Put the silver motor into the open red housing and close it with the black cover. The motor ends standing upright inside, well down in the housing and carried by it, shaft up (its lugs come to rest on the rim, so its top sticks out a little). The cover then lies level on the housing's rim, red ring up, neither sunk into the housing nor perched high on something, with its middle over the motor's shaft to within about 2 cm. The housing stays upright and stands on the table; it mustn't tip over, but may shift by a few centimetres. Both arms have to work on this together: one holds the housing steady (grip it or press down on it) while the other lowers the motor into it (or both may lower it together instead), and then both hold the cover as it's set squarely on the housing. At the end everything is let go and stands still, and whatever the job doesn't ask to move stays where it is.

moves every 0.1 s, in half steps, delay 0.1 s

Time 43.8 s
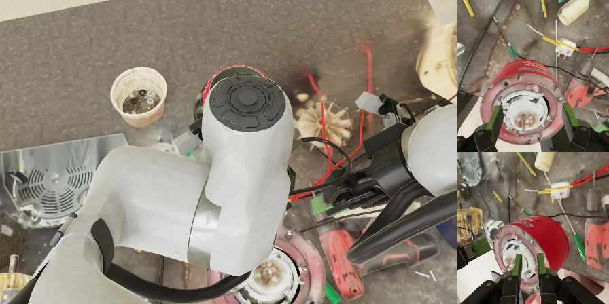C563 R533692328441580496580559512019e614579240 L505693322505600504580494560075e467579215

R499504580495494485508 L488506587505518487500
R500500591495494485506 L484504600507520486500
R501498570494496487500 L486502582507516487500
R501498575494496487507 L485504586507518487492
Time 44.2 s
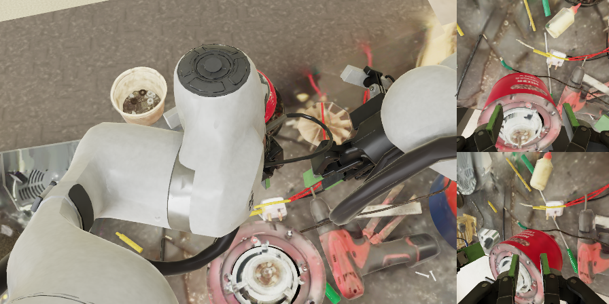C563 R532693338445583495582555514027e607578248 L503693331510599504583489555075e464581223

R500498578495496485507 L483504591507520487492
R500496591496496486505 L481502602508520488494
R501494570496498488500 L485502584506516489500
R501496575496496488507 L484504588507516487495
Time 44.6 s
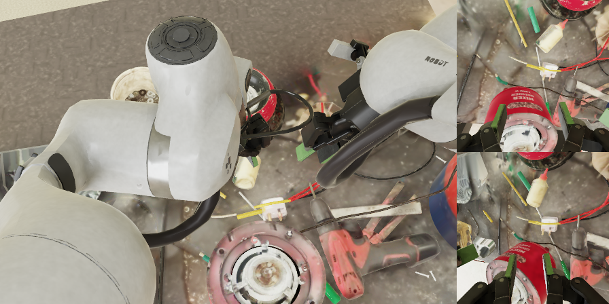C563 R531694351449586495584551517034e599580258 L499694343515599506586484549066e460584232

R502496579495496485507 L483504591507518487495
R502494590495496483506 L479502601509520486495
R504492573496498486500 L483500583508518490500
R503494575496498486508 L483502585506518489500
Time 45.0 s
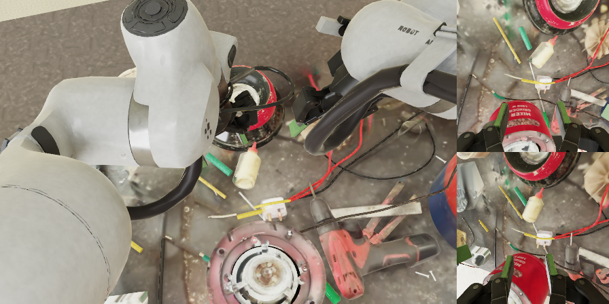C563 R530695361453588494586547519041e594582265 L496695352520598507588479543061e457587240

R502494579495498485508 L481500589507520487500
R502492592495496483507 L478500598507520487500
R506490574496498486500 L481500578504518489500
R504492580496498486506 L482502581504518489493
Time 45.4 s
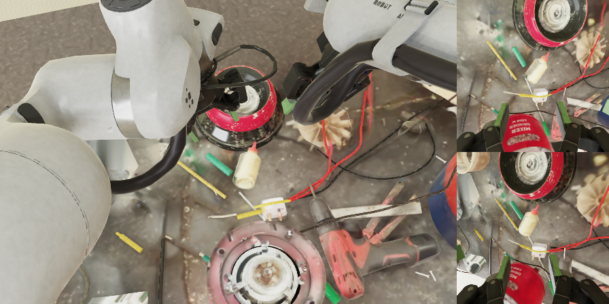C563 R528696374458590493588543522049e587587274 L493695365525597509590474536061e454592249

R505492582496498486506 L481502584505518487493
R505490595497498484505 L479500596505520487495
R508490575496500486500 L482500576504516489500
R504508572496502488500 L483520577503514491500
